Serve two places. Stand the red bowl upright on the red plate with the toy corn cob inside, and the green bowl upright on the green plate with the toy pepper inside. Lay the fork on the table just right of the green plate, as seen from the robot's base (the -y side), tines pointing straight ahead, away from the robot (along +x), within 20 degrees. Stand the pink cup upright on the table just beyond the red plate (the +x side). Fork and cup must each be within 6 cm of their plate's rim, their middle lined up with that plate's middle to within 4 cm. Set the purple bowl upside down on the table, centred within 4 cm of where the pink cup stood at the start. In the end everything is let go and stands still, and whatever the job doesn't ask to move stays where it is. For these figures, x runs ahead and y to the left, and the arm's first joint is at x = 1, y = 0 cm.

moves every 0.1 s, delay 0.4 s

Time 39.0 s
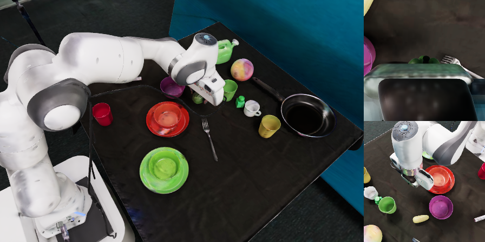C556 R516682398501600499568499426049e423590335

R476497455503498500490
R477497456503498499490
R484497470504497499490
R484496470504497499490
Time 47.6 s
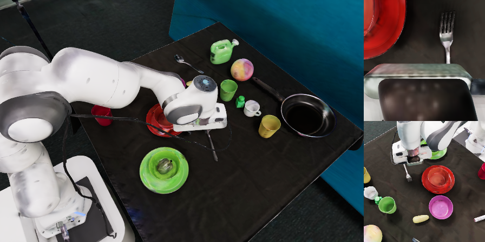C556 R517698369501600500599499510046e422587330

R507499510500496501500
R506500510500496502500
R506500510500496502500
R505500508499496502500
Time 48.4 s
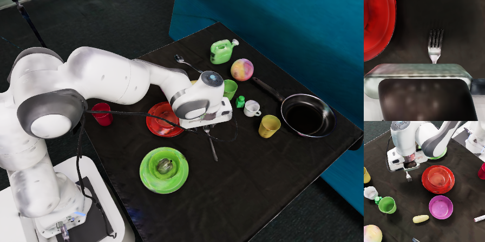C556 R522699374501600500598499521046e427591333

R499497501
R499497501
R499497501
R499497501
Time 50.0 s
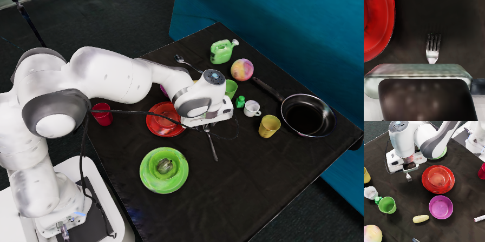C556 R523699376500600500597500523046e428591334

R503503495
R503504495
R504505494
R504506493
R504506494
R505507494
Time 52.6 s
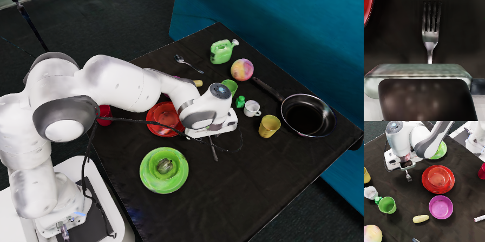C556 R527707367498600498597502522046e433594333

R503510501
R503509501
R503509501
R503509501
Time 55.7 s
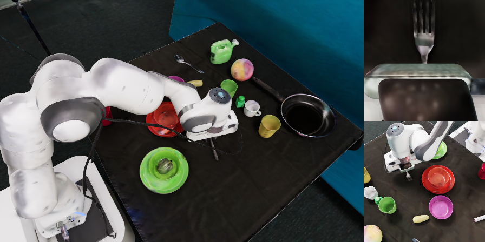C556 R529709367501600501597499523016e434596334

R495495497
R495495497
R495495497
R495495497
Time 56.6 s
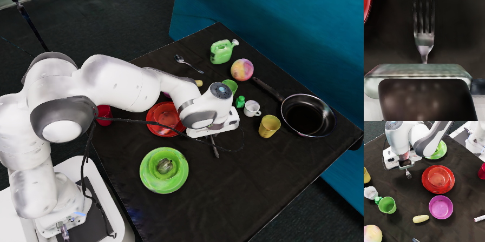C556 R528704367501600501597499523016e432594332

R498498499
R499498499
R499498499
R499498499
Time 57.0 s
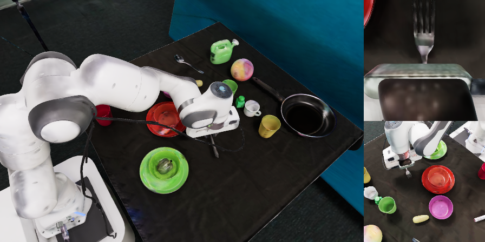C556 R528703367500600501597500522016e432593332

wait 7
R494500490500505501490
R490500481500510501490
R484499469500517502490
R480497462501521502490
R483497469502518501490
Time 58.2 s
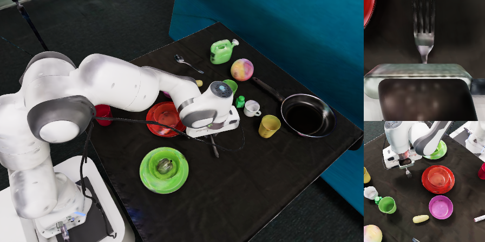C556 R528703366500600500597500523016e431593332

R482496468503519501490
R482496467503521501490
R486497474503519500490
R485498471504520500490
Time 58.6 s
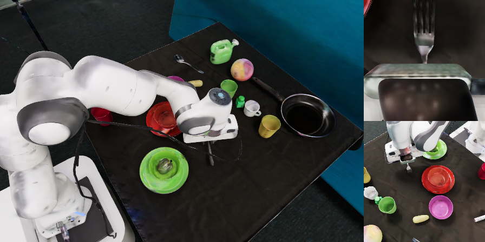C556 R524703357498600499600502510016e429591330

R484497469504522500490
R487498475504519500490
R486497472504520499490
R485497469504522499490
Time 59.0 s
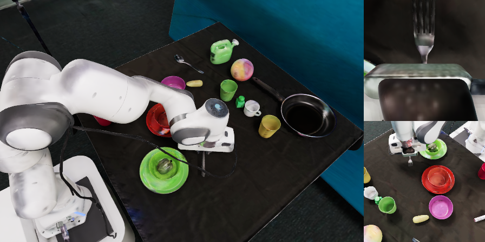C556 R519702347495600498600504493016e424587326

R488497475504519499490
R487497471504520499490
R486496468503521499490
R489497473503519498490
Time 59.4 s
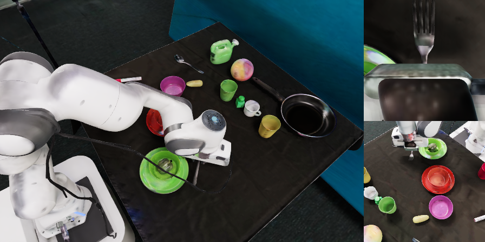C556 R514702336493600500596507473016e420585321

R488497470503519498490
R486498467503519498490
R486498466503519498490
R485500464503522498490
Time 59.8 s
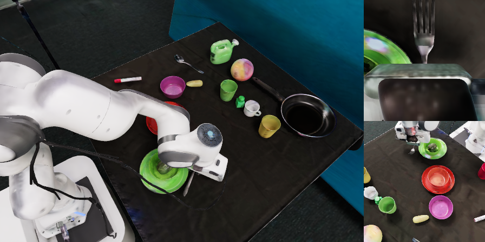C556 R509701327492600502591509459016e417583318

R487502466503524498490
R491502476503520498490
R494505482503521498490
R497507486502522498490
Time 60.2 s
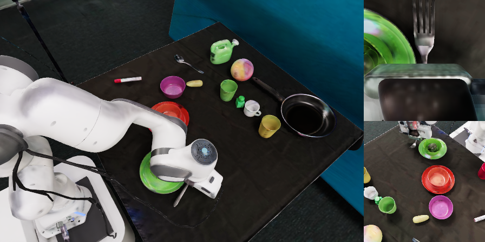C556 R504702316491599504583510445016e413582315

R500506491502519498490
R503509494502516498490
R505510496502514498490
R507509498501512498490
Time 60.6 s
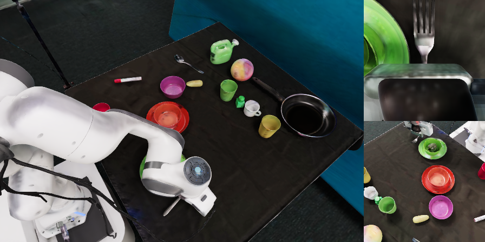C556 R499703308490599507571512430016e411581312

R508511498500509498490
R509513498500507497490
R510515498500505497490
R510516498500504498490
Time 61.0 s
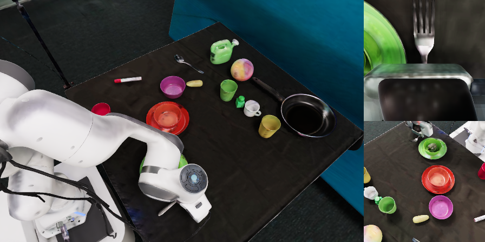C556 R497705306490599509560513421016e411581312

R510516499500504498490
R510514499500503498490
R510511500501503497490
R510508500501502497490
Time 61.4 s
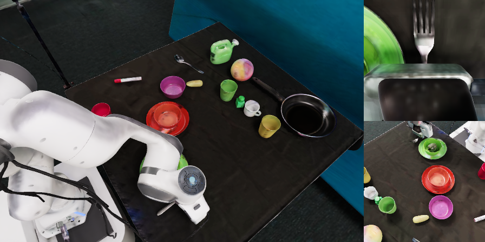C556 R497707306491599509558513419016e412582312

R510506501501502497490
R510505501
R510505501
R510505501
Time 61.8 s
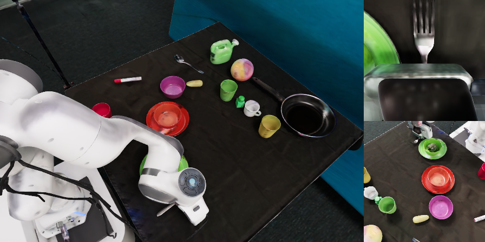C556 R497710305491599509557513419016e414582313

R510505501
R508505500
R506504499
R505502498
R504500497
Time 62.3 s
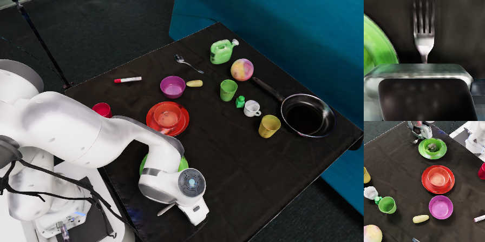C556 R498710306492599510556513418016e415582313

R504498498
R503497499
R503497500
R502498500
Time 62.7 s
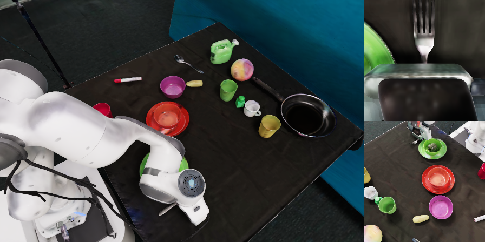C556 R499712306493599510556512418016e416583313

R502498500
R502498500
R502498500
R502498500
R501498500
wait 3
R499500500500500501514
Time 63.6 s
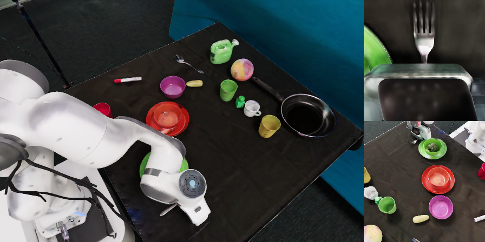C556 R500711306494599510556512418016e417583313

R499500500500500501512
R499500500500500501509
hold
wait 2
R499484500500500501531
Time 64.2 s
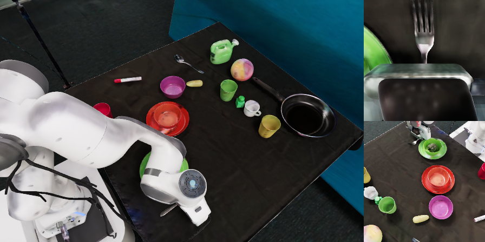C556 R500711305494599510556512418026e417583313

R500469501500500501531
R501453515499504500517
R501441529498507499500
R499448541497508498500
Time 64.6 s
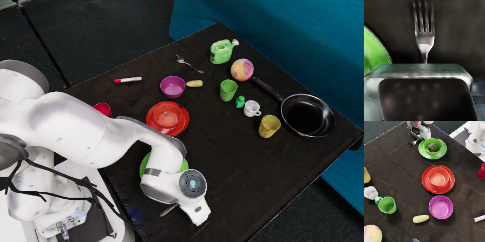C556 R500711306493599510556512418040e416583313

R497460548497507498500
R496474550497506498500
R495487535497504499500
R497493533497504499500
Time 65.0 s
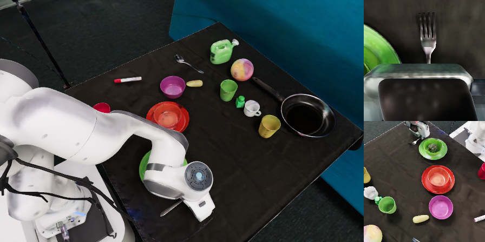C556 R502701310492599510553513416057e412581313

R499494534497505499500
R501493540497505499500
R501494532497504499500
R503495535497504499500
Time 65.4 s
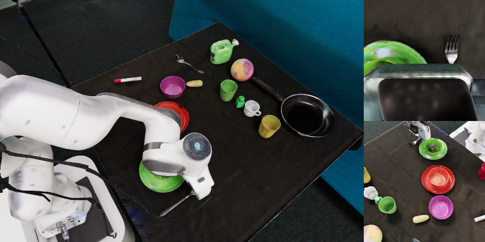C556 R503694325494599510549512414057e406580313

R504496537497505499500
R505497542497506499500
R505499533497505499500
R505500535497505499500
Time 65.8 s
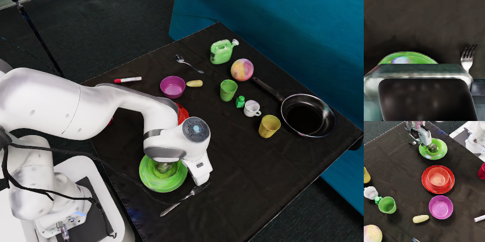C556 R503692335495599510546511412057e406580315

R506500537497505499500
R507499543497506499500
R506499535497505499500
R507499536497505499500
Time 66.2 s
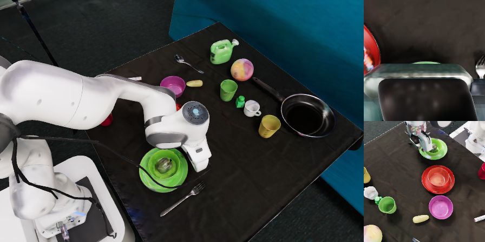C556 R504691347495600509543510410057e407580317

R507499538496505499500
R507498543496506499500
R506498533496504499500
R506499535496504499500
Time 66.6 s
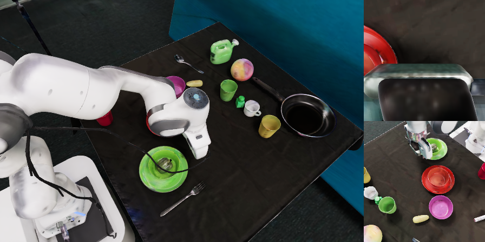C556 R505691357496600508540509409057e410581320

R507498536496505499500
R507498542496506499500
R506498533496504499500
R506499535496504499500
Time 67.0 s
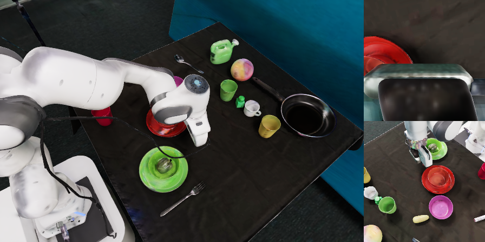C556 R506690369496600508536509407057e413582324

R507499537496505499500
R508498543496506499500
R507498534496505498500
R507498536496504498500
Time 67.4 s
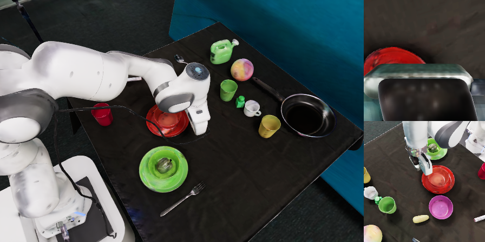C556 R507689381497600507533508406057e416584328

R508498538496505498500
R508497543495506498500
R507498534496505498500
R508499536496504498500
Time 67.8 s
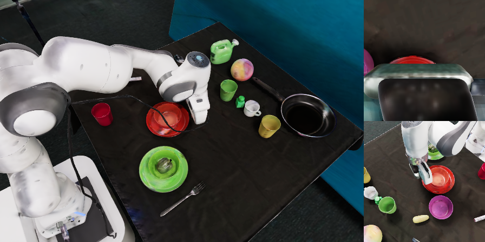C556 R509689393497600507529507405057e419587332

R508499538496505498500
R509498544495506498500
R508498535496505498500
R508498538496504498500
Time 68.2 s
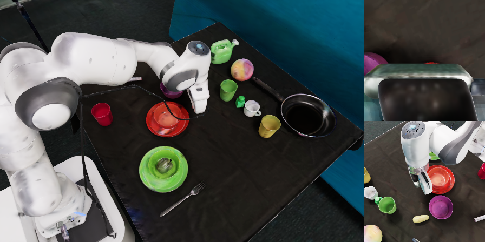C556 R510688403497600506526507404057e422589337

R509499539496504497500
R509498545496505497500
R508498536496504497500
R508500537496504497500
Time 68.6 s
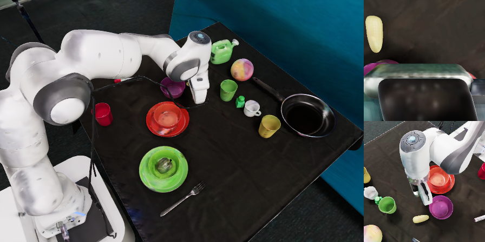C556 R511688415496600505522506403057e426594342

R509501536496505497500
R509501535496505497500
R508502533496504497500
R507502527496504497500
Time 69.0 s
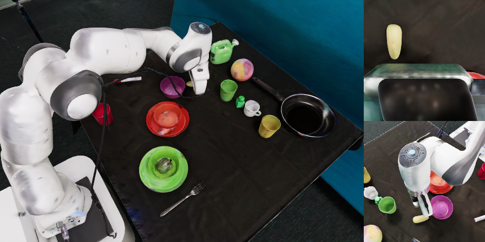C556 R512687425497600504519505402057e429598347

R506504522496504496500
R506504518496504496500
R505504515496504496500
R504504513496504496500
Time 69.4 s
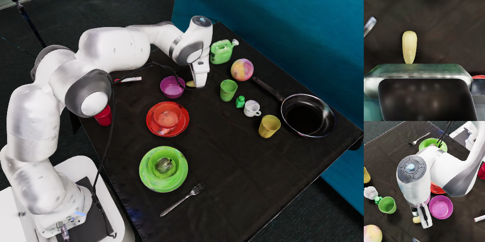C556 R514688435496600504516504401057e432604353

R504504512496504496500
R503504511496504496500
R503503511496504496500
R503502509497503496500
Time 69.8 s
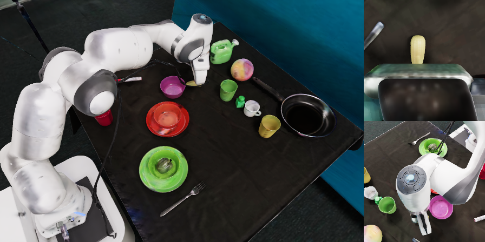C556 R514690439497600503514503401057e434608356

R503500507497502496500
R503499504497502496500
R502498503497502496500
R502498503497502496500
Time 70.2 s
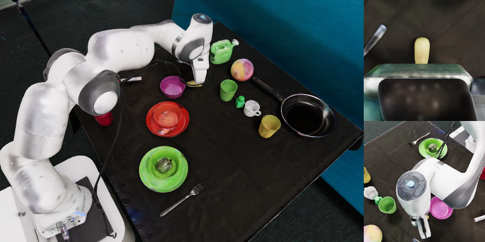C556 R515691442497600503512503401057e435610357

R501498503496502496500
R501498502496502496500
R501498502496502496500
R502499503497502496500
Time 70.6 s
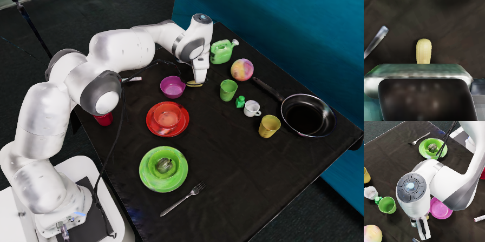C556 R515692442497600503512503401057e435610358

R502499503497502496500
R502499503497502496500
R502498503497502496500
R502498502497502496500
R501499502497501497500
R501499501497501497500
R502499501497501497500
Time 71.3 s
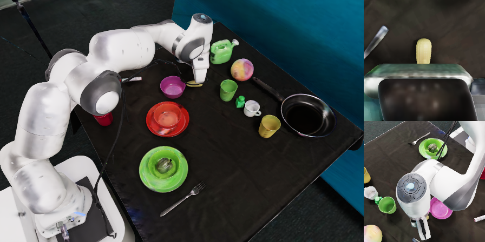C556 R515692442497600502512503401057e435611358

R502499501498501497500
R502499501498501497500
R501499501498501497500
R501499501498501497500
R501499501498501497500
R501499501498501497500
R501499501498501497500
R501499501498501498500
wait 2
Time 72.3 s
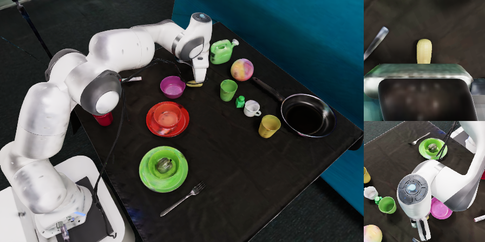C556 R515691443498600501511501401057e435611358

hold
R502500499
hold
hold
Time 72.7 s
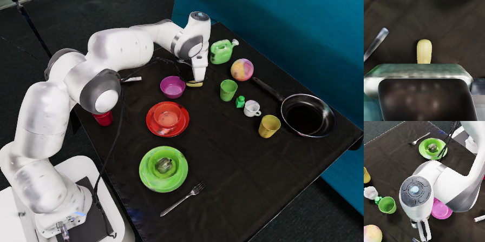C556 R515691443500600500510500401057e434611359

hold
hold
R500512500
R500523500
